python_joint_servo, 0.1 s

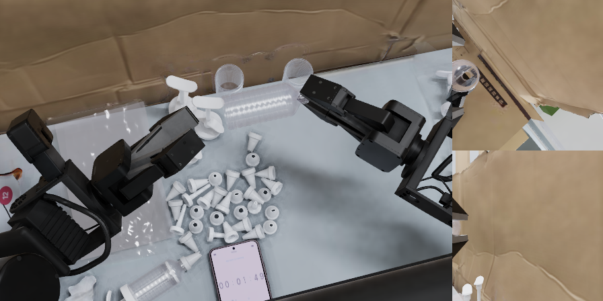R joints 29 -21 -1 -116 -105 36 6, 357 -106 249, 71 70 -1, -1 0 -100, 16. L joints 12 20 -10 -101 58 33 -54, 349 45 244, 33 -91 26, -62 0 79, 63. Camera 160 45 921, 22 -5 -97, -22 -98 0
right.servo_j([0.500, -0.366, -0.009, -2.033, -1.834, 0.624, 0.112])
right.gripper.move(0.016)
left.servo_j([0.215, 0.346, -0.173, -1.766, 1.016, 0.568, -0.945])
left.gripper.move(0.063)

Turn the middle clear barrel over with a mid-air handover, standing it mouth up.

right.servo_j([0.499, -0.365, -0.008, -2.035, -1.837, 0.625, 0.113])
right.gripper.move(0.010)
left.servo_j([0.205, 0.332, -0.183, -1.765, 1.013, 0.570, -0.932])
left.gripper.move(0.062)
